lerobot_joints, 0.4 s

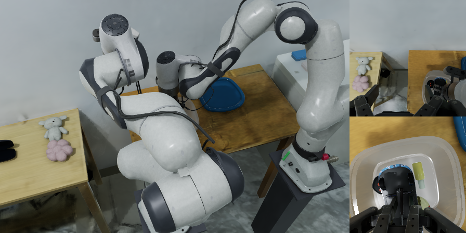R joints 14 30 41 -117 -33 134 94, 352 162 96, 4 -7 -100, -30 -95 5, 26. L joints 5 -65 6 -162 1 126 7, 354 361 413, 50 0 -87, 2 -100 1, 87. Camera -513 416 1164, 61 -19 -77, -30 -95 0
{"right_j1.pos": 14.5, "right_j2.pos": 30.4, "right_j3.pos": 41.4, "right_j4.pos": -117.1, "right_j5.pos": -32.8, "right_j6.pos": 133.8, "right_j7.pos": 93.9, "right_grip.pos": 29, "left_j1.pos": 4.9, "left_j2.pos": -64.5, "left_j3.pos": 5.5, "left_j4.pos": -161.6, "left_j5.pos": 1.1, "left_j6.pos": 126.4, "left_j7.pos": 6.9, "left_grip.pos": 99}

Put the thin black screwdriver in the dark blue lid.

{"right_j1.pos": 14.7, "right_j2.pos": 30.3, "right_j3.pos": 41.2, "right_j4.pos": -117.0, "right_j5.pos": -32.8, "right_j6.pos": 133.9, "right_j7.pos": 93.8, "right_grip.pos": 0, "left_j1.pos": 4.9, "left_j2.pos": -64.5, "left_j3.pos": 5.5, "left_j4.pos": -161.6, "left_j5.pos": 1.1, "left_j6.pos": 126.4, "left_j7.pos": 6.9, "left_grip.pos": 100}
